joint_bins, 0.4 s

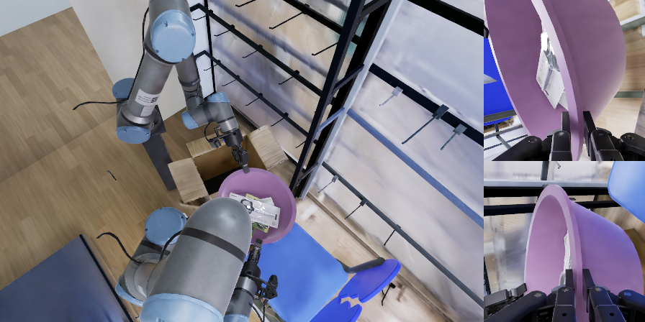R joints -134 -119 -156 1 151 -3, 256 -397 631, 57 66 -49, -35 -34 -87, 10. L joints -99 -122 -146 14 40 152, 329 -104 624, 6 -79 -62, -13 61 -78, 14. Camera 108 -606 1639, 19 47 -86, 93 -38 0

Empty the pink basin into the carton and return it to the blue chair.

144 146 126 112 119 146 1 138 145 119 98 128 132 1
